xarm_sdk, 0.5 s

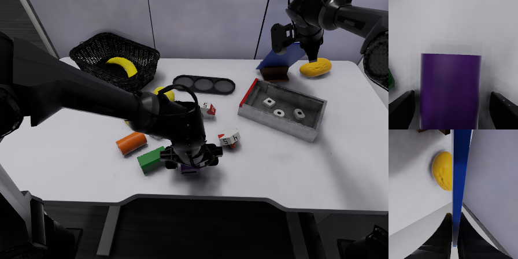R 535 -293 174, 54 -45 -71, 82 8 57, 4. L 217 43 20, 26 4 -97, 13 -99 -1, 71. Camera -93 16 536, 63 4 -77, 5 -100 -1
right.set_servo_cartesian([534.8, -292.6, 173.9, 141.2, 24.3, 77.3])
right.set_gripper_position(34)
left.set_servo_cartesian([216.7, 43.0, 20.5, -179.6, -15.1, 7.6])
left.set_gripper_position(605)

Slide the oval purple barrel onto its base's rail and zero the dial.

right.set_servo_cartesian([534.9, -292.6, 174.0, 141.1, 24.3, 77.3])
right.set_gripper_position(0)
left.set_servo_cartesian([214.8, 45.1, 16.6, -179.2, -14.8, 7.7])
left.set_gripper_position(576)
